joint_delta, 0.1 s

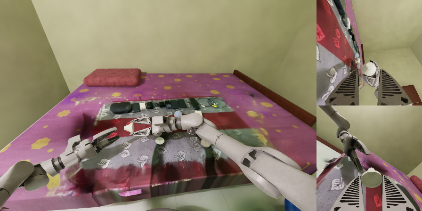R joints -11 -18 -46 -53 5 35 50, 570 164 125, 13 96 -25, 83 3 56, 59. L joints 48 45 1 -61 -83 58 -61, 527 251 123, 61 -79 7, -15 -3 99, 61. Base. Camera 44 24 615, 84 0 -54, 0 -100 0

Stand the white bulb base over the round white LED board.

R501500500500500500500496 L500487492486490497531496 B500500500
